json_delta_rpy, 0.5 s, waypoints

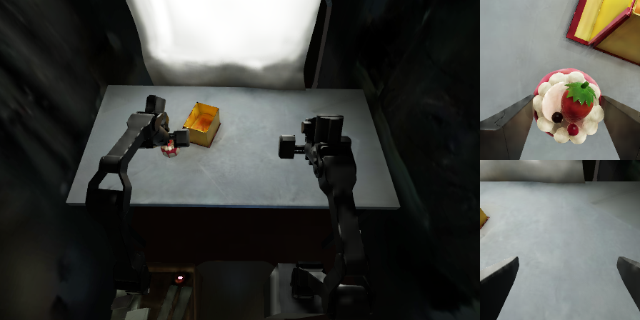R 357 -245 274, 77 0 -64, 0 -100 0, 86. L 461 217 95, 38 -3 -92, 3 -100 4, 53. Camera -110 -46 919, 52 0 -85, 2 -100 2

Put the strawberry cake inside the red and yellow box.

{"right": {"position": {"x": 0.1, "y": 0.0, "z": -0.1}}, "left": {"position": {"x": 4.0, "y": -8.6, "z": 59.2}, "rotation": {"roll": -4.2, "pitch": 0.4, "yaw": 9.6}, "grip": 0.55}}
